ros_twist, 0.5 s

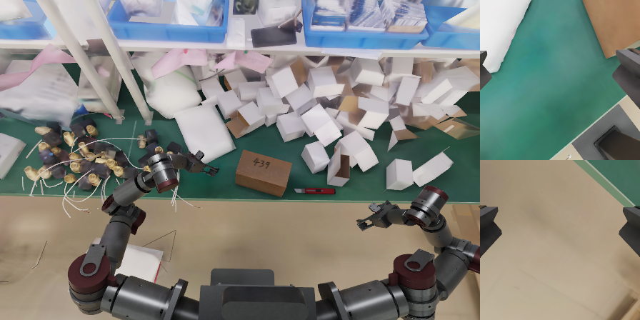R 308 -483 132, 27 -3 -96, 59 -79 19, 82. L 507 173 154, 35 -37 -86, -59 -80 11, 83. Camera 13 55 1274, 42 -1 -91, 2 -100 2

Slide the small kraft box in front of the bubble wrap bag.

right_twist: {linear: {x: 0.000, y: 0.000, z: 0.000}, angular: {x: 0.00, y: 0.00, z: 0.00}}
right_gripper: {position: 0.082}
left_twist: {linear: {x: 0.049, y: -0.115, z: 0.033}, angular: {x: -0.01, y: -0.29, z: -0.25}}
left_gripper: {position: 0.083}
